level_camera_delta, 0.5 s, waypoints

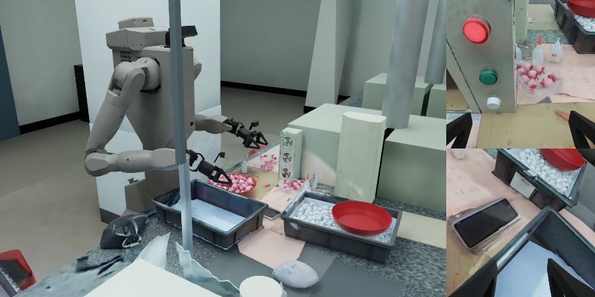R 26 743 1598, 86 47 -19, 1 -40 -92, 47. L 214 723 2034, 77 37 -53, -56 -2 -83, 89. Camera 909, 0 34 94, 100 0 0

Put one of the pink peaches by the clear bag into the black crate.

R591497566467447523501 L507491545500502499500
